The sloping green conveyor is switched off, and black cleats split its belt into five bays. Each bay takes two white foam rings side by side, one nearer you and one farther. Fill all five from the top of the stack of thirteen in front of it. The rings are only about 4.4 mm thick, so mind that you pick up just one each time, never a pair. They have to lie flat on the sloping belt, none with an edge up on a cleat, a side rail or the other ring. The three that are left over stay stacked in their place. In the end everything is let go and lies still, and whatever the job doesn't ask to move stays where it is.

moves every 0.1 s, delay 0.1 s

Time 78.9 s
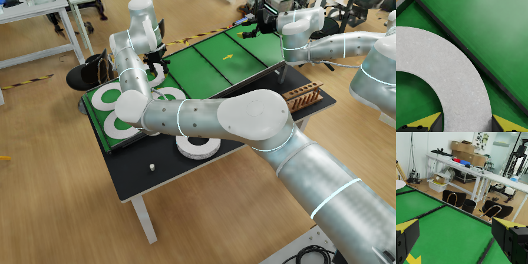C549 R555670574414534538534483592085e696628485 L454708527511599506596491473049e458645398

L500510500500500501504
L500509500
L501508500
L500506500
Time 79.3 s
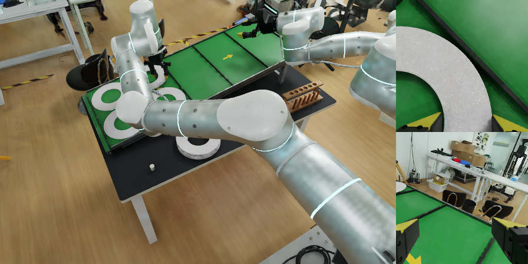C549 R555670574414534538534483592085e696628485 L454711527510599506596492473049e458647398

L499506500
L499504500500500500514
L500502499500500500510
L500501500500500500505
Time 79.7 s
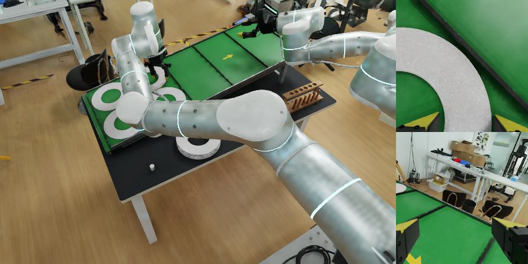C549 R555670574414534538534483592085e696628485 L454712527510599506596492473056e459647398

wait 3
L499495500
L498490499
L498485499
L499484500
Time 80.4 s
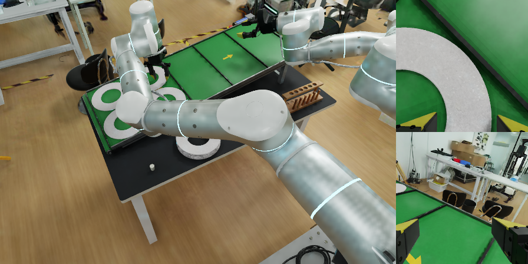C549 R555670574414534538534483592085e696628485 L454711527510599506596491473059e458646398

L499490500
L500495500
hold
hold
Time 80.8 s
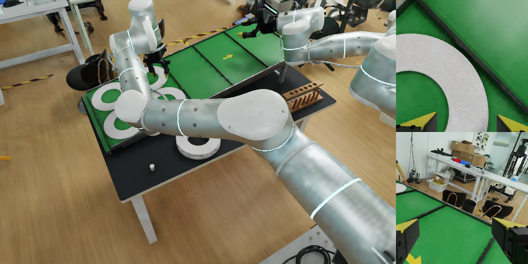C549 R555670574414534538534483592085e696628485 L454707527510599506596492473059e458645398

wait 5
L500500498e499500498
L499501492500500501500e496499491
L498502483501500503500e491498480
L498503472501501505500e487497468
